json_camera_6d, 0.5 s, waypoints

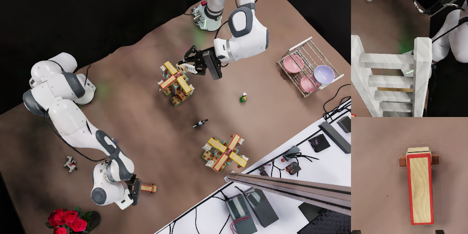R -228 387 1142, 24 20 95, -15 97 -17, 65. L 31 -226 893, -86 16 48, -45 -70 -56, 32. Camera 1329, 0 -23 -97
{"right": {"position": [-0.228, 0.387, 1.142], "rotation": [0.960, 0.104, -0.260, -0.151, 0.974, -0.168], "gripper": 0.065}, "left": {"position": [0.031, -0.226, 0.893], "rotation": [-0.248, 0.700, -0.669, -0.445, -0.696, -0.563], "gripper": 0.032}}

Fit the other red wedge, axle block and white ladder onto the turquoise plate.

{"right": {"position": [-0.234, 0.409, 1.143], "rotation": [0.971, 0.074, -0.229, -0.129, 0.964, -0.233], "gripper": 0.065}, "left": {"position": [0.031, -0.226, 0.893], "rotation": [-0.249, 0.701, -0.669, -0.446, -0.696, -0.563], "gripper": 0.000}}
